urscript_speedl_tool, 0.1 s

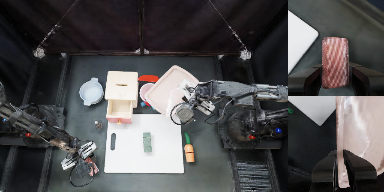R 169 731 280, -20 96 20, -71 -28 64, 11. L -246 915 41, 24 90 -36, -81 -2 -58, 37. Camera 933, 0 92 38, 100 0 0

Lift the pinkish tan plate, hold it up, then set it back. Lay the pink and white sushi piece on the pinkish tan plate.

speedl(in_tool([0.105, 0.056, 0.020, -0.01, 0.03, -0.09]), a=5) # right
rq_move(255) # right
speedl(in_tool([0.013, 0.002, -0.019, 0.01, 0.01, 0.03]), a=5) # left
rq_move(165) # left
